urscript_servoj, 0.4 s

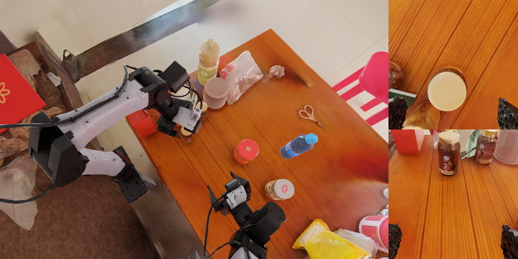R joints 17 90 34 11 -60 -43, 262 3 92, 8 93 -36, 100 -8 2, 86. L joints 13 80 62 -64 23 73, 262 221 127, 20 -36 -91, -88 -47 -1, 77. Camera 152 -1 796, 19 27 -94, 82 -57 0
servoj([0.2948, 1.5744, 0.5909, 0.1956, -1.0541, -0.7447]) # right
rq_move(22) # right
servoj([0.2200, 1.3879, 1.0774, -1.1216, 0.4070, 1.2703]) # left
rq_move(45) # left

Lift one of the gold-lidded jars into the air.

servoj([0.3084, 1.5987, 0.5614, 0.2081, -1.0963, -0.7505]) # right
rq_move(21) # right
servoj([0.2303, 1.4112, 1.0767, -1.1232, 0.4392, 1.3017]) # left
rq_move(48) # left
